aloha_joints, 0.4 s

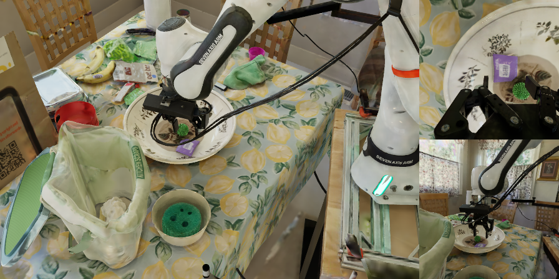R joints 12 24 -15 -127 11 145 89, 526 -27 77, -9 2 -100, 98 -18 -9, 66. Camera 278 833 977, 14 -68 -72, -98 -22 1
[0.211, 0.416, -0.257, -2.216, 0.189, 2.532, 1.555, 0.75]

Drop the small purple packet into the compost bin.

[0.195, 0.458, -0.241, -2.174, 0.211, 2.531, 1.520, 0.74]
